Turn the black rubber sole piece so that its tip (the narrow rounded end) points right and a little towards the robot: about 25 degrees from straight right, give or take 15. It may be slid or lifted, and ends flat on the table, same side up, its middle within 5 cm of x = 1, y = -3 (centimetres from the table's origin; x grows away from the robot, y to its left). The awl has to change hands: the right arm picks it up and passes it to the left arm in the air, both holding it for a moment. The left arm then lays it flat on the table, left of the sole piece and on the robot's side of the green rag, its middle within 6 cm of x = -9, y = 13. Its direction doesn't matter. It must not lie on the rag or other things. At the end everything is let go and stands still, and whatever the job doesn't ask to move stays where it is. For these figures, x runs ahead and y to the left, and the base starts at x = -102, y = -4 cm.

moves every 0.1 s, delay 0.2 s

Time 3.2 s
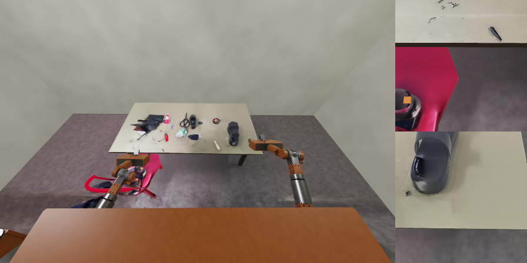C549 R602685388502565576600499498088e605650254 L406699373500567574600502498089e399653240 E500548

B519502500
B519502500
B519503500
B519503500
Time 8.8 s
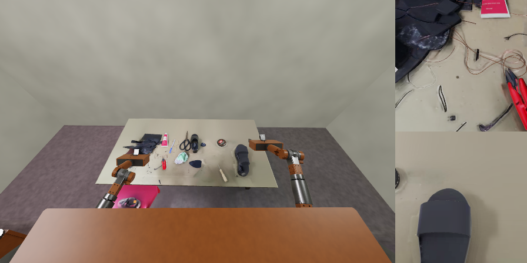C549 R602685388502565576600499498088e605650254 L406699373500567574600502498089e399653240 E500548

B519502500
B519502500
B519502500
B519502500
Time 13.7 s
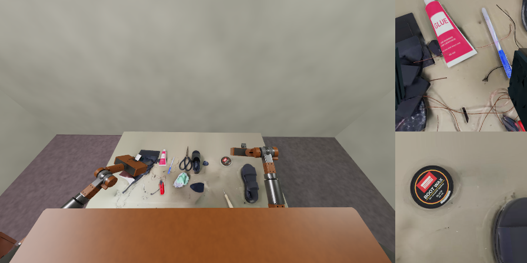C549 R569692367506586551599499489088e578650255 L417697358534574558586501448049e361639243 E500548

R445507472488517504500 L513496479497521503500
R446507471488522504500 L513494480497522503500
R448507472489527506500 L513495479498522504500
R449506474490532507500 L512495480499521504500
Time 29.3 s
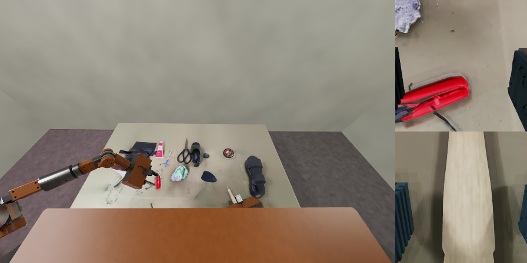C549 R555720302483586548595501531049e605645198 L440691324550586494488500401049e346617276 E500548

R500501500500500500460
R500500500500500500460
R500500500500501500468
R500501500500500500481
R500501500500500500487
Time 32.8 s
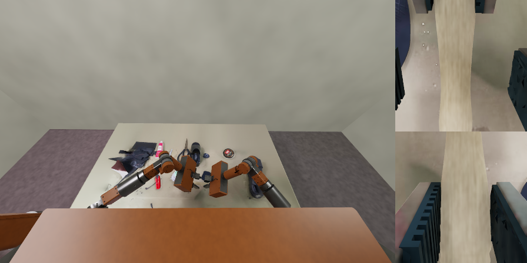C549 R512694318451586509517500599021e601651258 L502692319549587492482501402049e406645277 E500548

L500502499e505503494
hold
hold
hold
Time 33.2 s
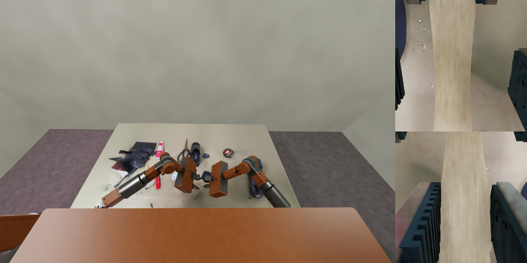C549 R512694318451586509517500599021e601651258 L502694319549587492482501402049e408646275 E500548

L500500501500501499460
L500500502500501499460
L500501502500500500468
L500501501500500500480
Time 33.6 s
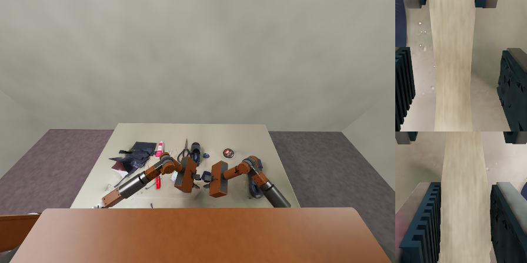C549 R512694318451586509517500599021e601651258 L502694319549587492482501402039e408646275 E500548

L500500500500500500490
L500500500500500500490
L500501500500500500490
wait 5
R500500500500500500533
R500500499500500500533
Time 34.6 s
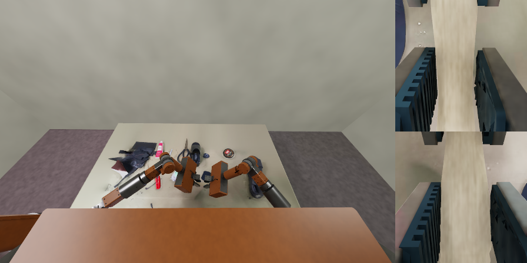C549 R512694318451587508517500599021e601651258 L502695319550586491482501402018e408646275 E500548

R500500499500500500527
R500500500500500500514 L500500500
R508495499 L494502499500499500490e501504492
R515489498 L488505497e497505488
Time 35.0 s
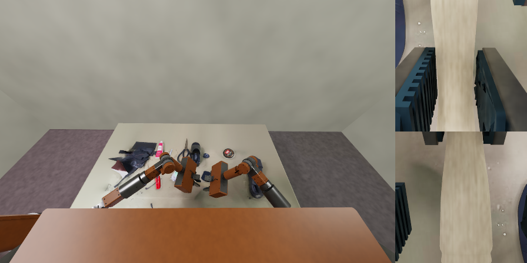C549 R512694317451587508517500599052e602651257 L502695319549586491482501402018e407646275 E500548

R525485498501501500500 L478510493499498500490
R531482498501503500500 L468513492499497501490
R536484498500506500500 L466520491499496501490
R536485499500507500500 L470524492500497500490
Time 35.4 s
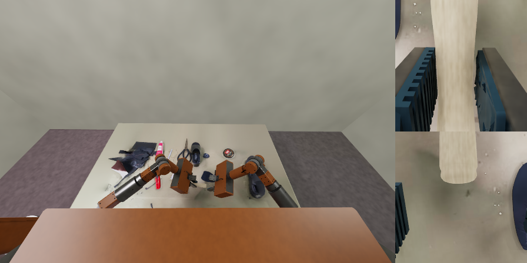C549 R519689316451586509518500598053e607650256 L495697318549587492484501401018e404647270 E500548

R537489500500509500500 L477530493
R538491501501511500500 L484535495499498500490
R539492501500511500500 L491532497
R539492501500511500500 L496527498
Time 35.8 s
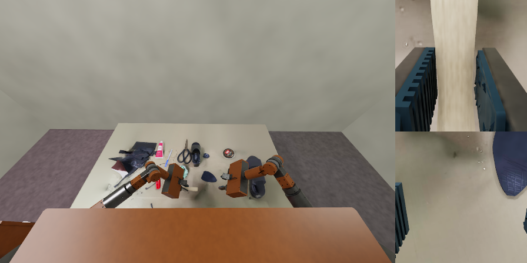C549 R535683316452586515530500595053e618649250 L484708316550587495488501401018e394649263 E500548

R539492501501512500500 L499520499
R540492500500512500500 L500514499
R532494500500509500500 L500508500
R524496501500507500500 L500504500
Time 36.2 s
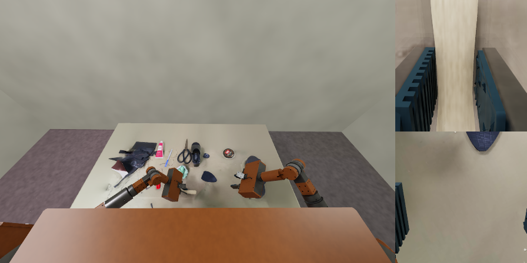C549 R549679316455586523544500590053e626647242 L482718315549587494489500401018e394649261 E500548

R513499500500504500500 L500502500
R504500500
hold
hold
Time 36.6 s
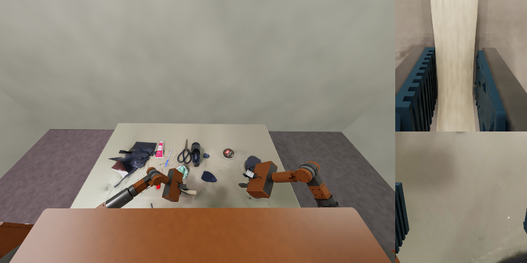C549 R560677316457586528554500584053e632645237 L482719316549587494489500401018e395649261 E500548

hold
L500500500500500500537
L500500500500500500537
L500500500500500500529
L500500500500500500517
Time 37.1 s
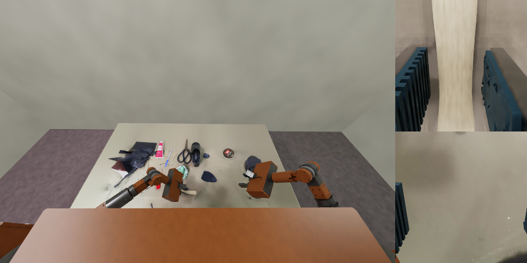C549 R560677316457586528554500584053e632645237 L482719316550587494489500401030e394649261 E500548

L500493499
L500486499
L497471500
L495459501
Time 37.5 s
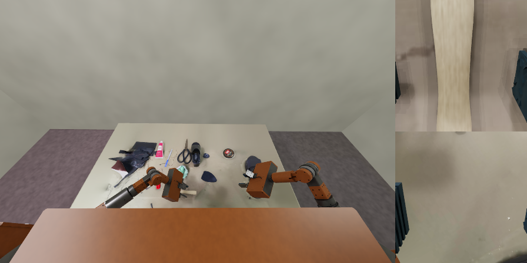C549 R560677316457586528554500584053e632645237 L483717315550587494488500401053e394649261 E500548

L488452502
L482447502
L483457502
L485469502
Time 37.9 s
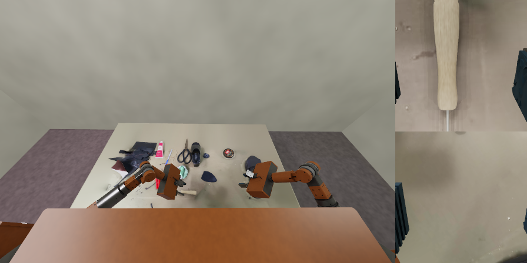C549 R560677316457586528554500584053e632645237 L479700314550587493488499401053e390648262 E500548

L491485501
L498496501
hold
hold
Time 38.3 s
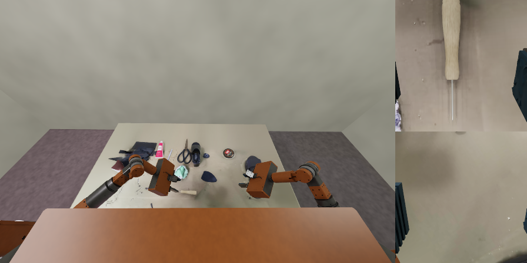C549 R560677316457586528554500584053e632645237 L474689315550587494488500401053e385646265 E500548

hold
hold
hold
hold
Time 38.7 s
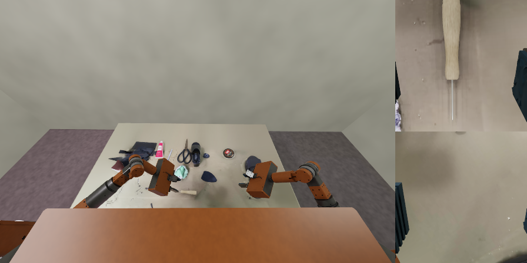C549 R560677316457586528554500584053e632645237 L474689315550587494488500401053e385646265 E500548

hold
hold
hold
hold
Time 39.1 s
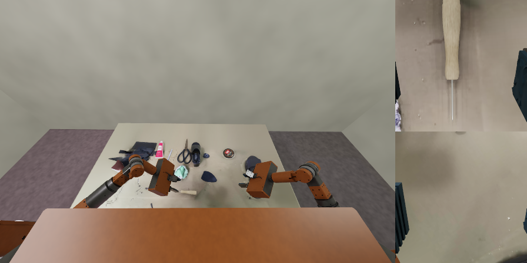C549 R560677316457586528554500584053e632645237 L474689315550587494488500401053e385646265 E500548

hold
hold
hold
hold
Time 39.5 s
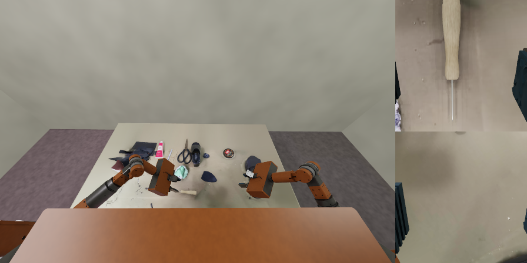C549 R560677316457586528554500584053e632645237 L474689315550587494488500401053e385646265 E500548

done
